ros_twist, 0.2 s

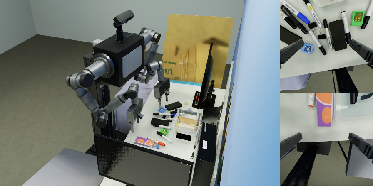R 272 -128 138, 1 1 -100, 17 -99 -1, 92. L 322 171 152, 15 1 -99, 0 -100 0, 92. Base. Camera 980 -1210 1285, -44 70 -56, 85 53 0

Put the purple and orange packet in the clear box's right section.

right_twist: {linear: {x: 0.023, y: 0.018, z: -0.115}, angular: {x: 0.01, y: 0.00, z: -0.01}}
right_gripper: {position: 0.092}
left_twist: {linear: {x: 0.000, y: 0.000, z: 0.000}, angular: {x: 0.00, y: 0.00, z: 0.00}}
left_gripper: {position: 0.092}
cmd_vel: {linear: {x: 0.000, y: 0.000}, angular: {z: 0.00}}
